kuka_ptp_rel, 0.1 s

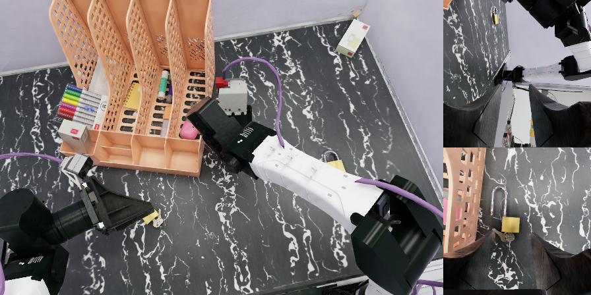R joints 36 116 86 -28 29 38, 426 -75 70, 66 -13 -74, -18 -98 1, 47. L joints -1 80 31 27 69 -65, 267 125 178, 31 -94 -15, -3 -16 99, 34. Camera 146 -3 753, 34 -6 -94, -20 -98 -1

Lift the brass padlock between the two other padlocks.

R: PTP_REL {A1 -0.20, A2 1.15, A3 -0.70, A4 1.89, A5 -0.33, A6 -0.38}
R: GRIP(46.3)
L: PTP_REL {A1 -0.01, A2 -0.14, A3 -0.20, A4 0.49, A5 0.23, A6 0.03}
L: GRIP(35.0)
